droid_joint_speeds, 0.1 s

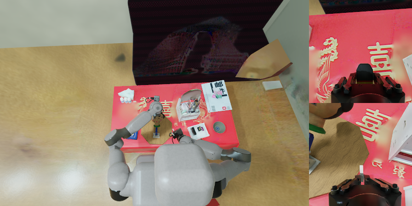R joints -37 40 -48 105 69 -25 39, 383 -133 75, 49 17 -85, 43 -90 7, 6. L joints 16 -75 31 -79 -107 40 -71, 576 13 185, 38 -5 -92, -8 -100 2, 38. Camera 37 33 1491, 41 0 -91, -3 -100 -2

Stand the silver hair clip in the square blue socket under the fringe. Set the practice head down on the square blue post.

[0.14, -0.13, -0.30, -0.09, -0.78, 0.17, -0.48, 1.00, -0.06, 0.05, 0.12, -0.03, -0.05, -0.07, 0.03, 0.83]
